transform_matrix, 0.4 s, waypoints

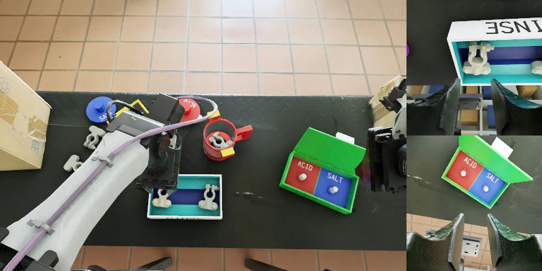R 233 -270 235, 51 10 -86, 19 -98 0, 31. L 221 134 79, 0 1 -100, -6 -100 -1, 41. Camera 102 30 702, 38 1 -93, 1 -100 0
right matrix: 0.841 0.192 0.506 0.233 0.165 -0.981 0.097 -0.270 0.515 0.002 -0.857 0.235; gripper: 0.031
left matrix: 0.998 -0.059 0.004 0.221 -0.059 -0.998 0.014 0.134 0.003 -0.014 -1.000 0.079; gripper: 0.041

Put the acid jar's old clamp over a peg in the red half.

right matrix: 0.841 0.192 0.506 0.233 0.166 -0.981 0.097 -0.270 0.515 0.002 -0.857 0.235
left matrix: 0.994 -0.108 0.003 0.226 -0.108 -0.994 0.003 0.129 0.003 -0.003 -1.000 0.071
